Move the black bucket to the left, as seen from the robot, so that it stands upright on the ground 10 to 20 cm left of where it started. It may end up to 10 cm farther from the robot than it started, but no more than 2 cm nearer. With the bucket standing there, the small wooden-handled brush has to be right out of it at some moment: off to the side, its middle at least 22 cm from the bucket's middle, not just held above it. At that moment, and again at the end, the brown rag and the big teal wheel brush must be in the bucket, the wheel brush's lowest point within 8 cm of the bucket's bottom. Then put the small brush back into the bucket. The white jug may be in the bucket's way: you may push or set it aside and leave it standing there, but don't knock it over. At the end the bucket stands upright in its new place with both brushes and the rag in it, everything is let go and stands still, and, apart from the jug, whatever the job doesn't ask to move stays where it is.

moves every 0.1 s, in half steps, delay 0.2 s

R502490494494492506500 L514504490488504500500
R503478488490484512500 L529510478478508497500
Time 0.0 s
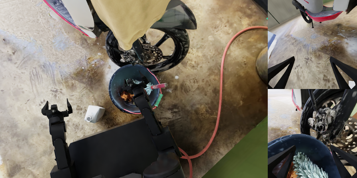C582 R493717300469539587586471543099e553709196 L385715263472538588594530517099e402709144

R518450483486474517500 L556504465467516495494
R528434475480466523500 L571510451454522494494
R535434461488466514500 L574508445450524496492
R535446446491466506500 L573508447450524496500
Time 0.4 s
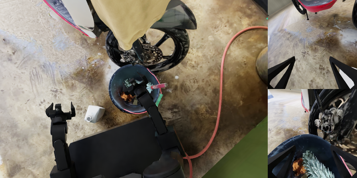C582 R491711295445544571577495563099e561705197 L395720257481562576596528501093e401709145

R534466415492464497500 L574504453453524495493
R539474404498464489500 L570498459454524497500
R537476393498462489500 L573500462454524494494
R534476393499462487500 L574504460452522493500
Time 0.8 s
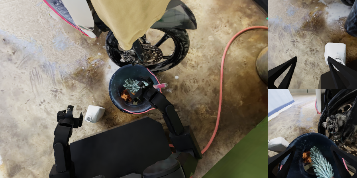C582 R497703280427546551558503581099e578694196 L410724243494589546595519476084e392705151

R531476405499468490500 L546508459457528508494e247320686
R528478418501472491500 L530512450455526511500e322326692
R518484443502480494500 L531518449460522507500e413380641
R512490463502488494500 L519514464474516507500e465430587
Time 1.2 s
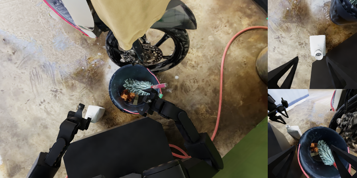C582 R502700260420551531537502593099e592682191 L424724237505598519593502463076e369690171

R505492484501494498500 L503506485491506503500
R503494492 L495504492
R503496499 L494500498
R503496499 L493500500
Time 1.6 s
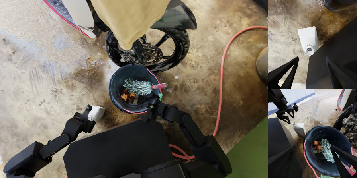C582 R503699256419552527532501595099e596677189 L428726233504600508590500455076e361679186

R503496499 L494500498
R501496498 L493500500
L496500499
hold
hold
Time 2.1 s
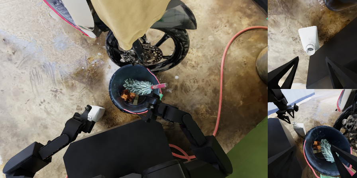C582 R504698256419553527532500595099e597677189 L427726233504600508590500456076e361678186

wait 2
L494526506
L492550509
L487548501495498504500e497490512
L493550493493498503500e498488518
L493542500
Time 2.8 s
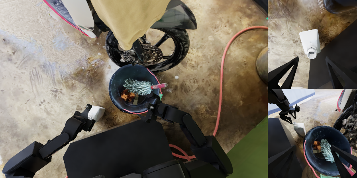C582 R504698256419553527532500595099e597677189 L427731234505599509590499456076e361678186

L488534507
L493528500
L501526498e502492518
L503520495497500501460e501490520
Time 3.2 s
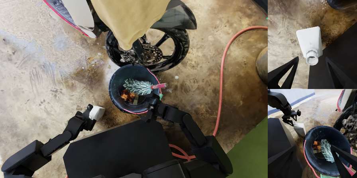C582 R504698256419553527532500595099e597677189 L426736235504599510589501455076e361677188

L496508502498502503460
L497500508502498501460
L497502505500498500460
L499502504500498500460
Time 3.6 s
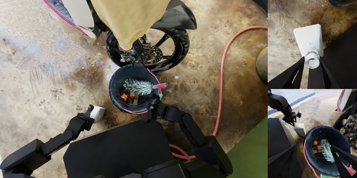C582 R504698256419553527532500595099e597676189 L426739234504600508589500455041e360676190

L498502503499498502460
L498484503
L498464503
L503464507
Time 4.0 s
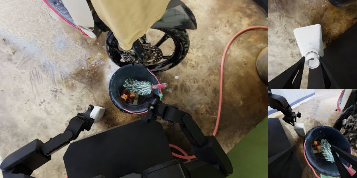C582 R504698256419553527532500595099e597676189 L426739234504600507590500455041e360675190

L507472512507502497490e493484510
L507480512507502497490e496488509
L505484508506502499490
L505486503
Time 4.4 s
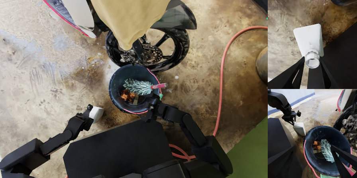C582 R504698256419553527532500595099e597676189 L425736234503600506590500456041e360674191

L506486502
L505490503
L501492506
L498496506
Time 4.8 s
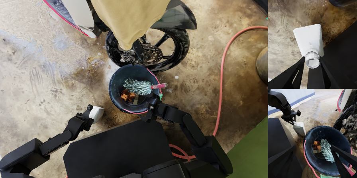C582 R504698256419553527532500595099e597676189 L426735234504600507590500456041e360674192

L499496504
hold
hold
L488498497
